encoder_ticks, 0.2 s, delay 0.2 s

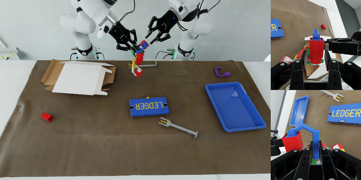R joints -18 -40 43 -135 73 120 -17, 384 -15 316, 22 70 -68, 29 -71 -64, 14. L joints -25 -45 -20 -148 -65 151 7, 358 53 361, 45 -72 -53, -27 -68 69, 37. Camera 1041 -46 876, -58 3 -82, 2 100 2
1845,1595,2536,513,2881,3416,1854,14,1762,1535,1816,361,1311,3765,2124,37

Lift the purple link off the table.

1844,1595,2535,513,2881,3420,1853,0,1823,1408,1877,293,1447,3602,2062,28
